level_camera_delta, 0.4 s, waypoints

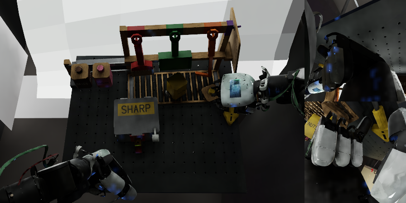R 225 835 373, -10 87 -49, 98 0 -19, 30, tips 51 107 74, 54 52 79, 28 80 14, 41 79 -2, 54 79 -14. L -74 766 125, 94 34 -5, -25 77 59, 39, tips 39 -107 75, 39 -41 77, 23 -73 15, 37 -72 0, 53 -72 -12. Camera 851, -2 90 43, 100 2 0

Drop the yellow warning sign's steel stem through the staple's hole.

R501503499500500500470t501488497i499510497m500500500 L497501500500499501506t500501500i500499500l500500500
